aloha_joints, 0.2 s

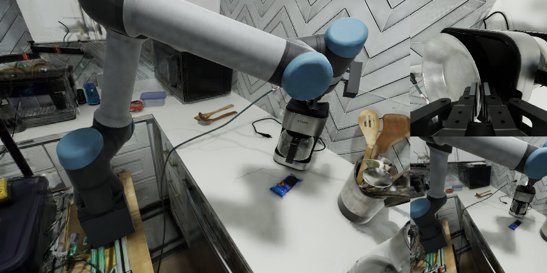R joints -218 -69 86 -117 -50 16, 703 -173 295, 50 42 -76, -58 -49 -65, 6. Camera 98 -566 570, 39 73 -56, 89 -46 1
[-3.798, -1.198, 1.493, -2.048, -0.878, 0.281, 0.07]

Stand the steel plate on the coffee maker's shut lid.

[-3.801, -1.189, 1.498, -2.057, -0.875, 0.279, 0.00]
